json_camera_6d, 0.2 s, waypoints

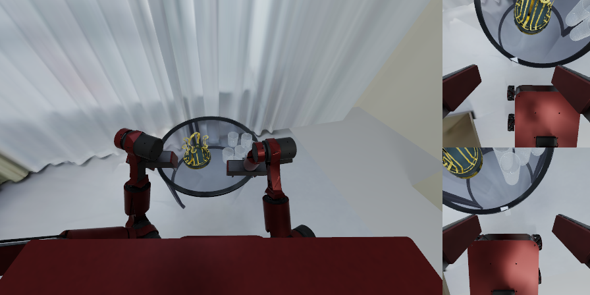R 100 120 675, 0 37 93, 100 0 0, 92. L -252 88 665, 0 38 92, 100 0 0, 92. Base. Head 0 48. Camera 858, -1 -67 -74
{"right": {"position": [0.100, 0.120, 0.675], "rotation": [0.000, -0.928, 0.373, 1.000, 0.000, -0.001], "gripper": 0.092}, "left": {"position": [-0.252, 0.088, 0.665], "rotation": [-0.002, -0.923, 0.385, 1.000, -0.003, -0.001], "gripper": 0.092}, "base": [0.000, 0.000, 0.000], "head": [0.000, 0.837]}

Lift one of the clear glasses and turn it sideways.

{"right": {"position": [0.100, 0.120, 0.675], "rotation": [0.000, -0.928, 0.373, 1.000, -0.001, 0.000], "gripper": 0.092}, "left": {"position": [-0.252, 0.088, 0.665], "rotation": [-0.001, -0.923, 0.384, 1.000, -0.002, -0.002], "gripper": 0.092}, "base": [0.009, -0.004, 0.004], "head": [0.000, 0.837]}
